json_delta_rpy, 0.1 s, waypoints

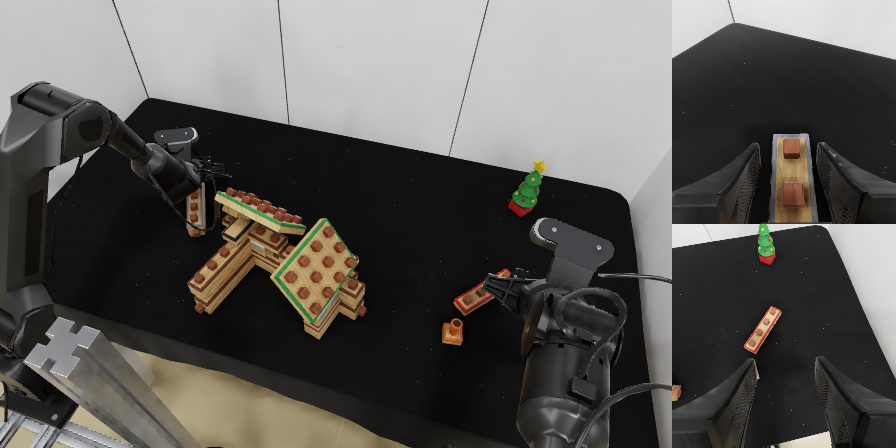R 232 -345 228, 67 -11 -74, -17 -99 0, 49. L 463 343 33, 69 41 -59, 51 -86 -1, 48. Camera -133 -193 736, 60 20 -77, 32 -95 0

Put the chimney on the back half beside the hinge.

{"right": {"position": {"x": 0.2, "y": 0.3, "z": 0.2}, "rotation": {"roll": 0.0, "pitch": 0.4, "yaw": 0.0}}, "left": {"position": {"x": -0.3, "y": -3.0, "z": -3.3}, "rotation": {"roll": -0.8, "pitch": 0.7, "yaw": -0.5}, "grip": 0.00}}
